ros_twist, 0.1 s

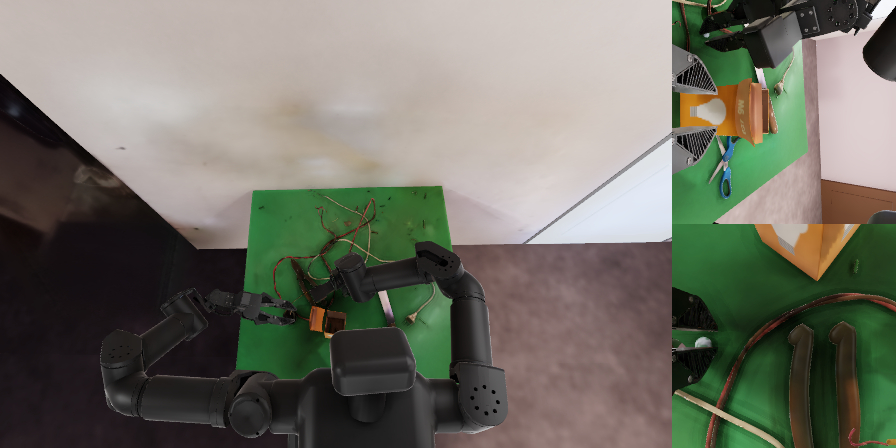R 359 42 21, -1 1 -100, 86 51 0, 15. L 236 207 182, -11 -91 -41, -99 12 0, 30. Camera 49 49 1361, 39 2 -92, 1 -100 -1

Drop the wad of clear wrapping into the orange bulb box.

right_twist: {linear: {x: 0.005, y: -0.002, z: 0.007}, angular: {x: 0.00, y: 0.00, z: 0.00}}
right_gripper: {position: 0.010}
left_twist: {linear: {x: 0.000, y: 0.000, z: 0.000}, angular: {x: 0.00, y: 0.00, z: 0.00}}
left_gripper: {position: 0.030}
